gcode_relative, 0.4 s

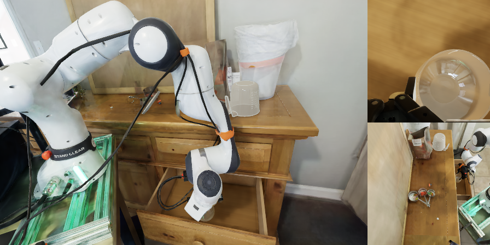R 400 -84 -335, 12 48 -87, 96 -26 -1, 77. Camera 218 -586 349, 24 86 -46, 94 -32 -11

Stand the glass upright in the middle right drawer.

G91 G1 X0.2 Y0.6 Z-18.7 A0.0 B0.0 C0.0 S35.9
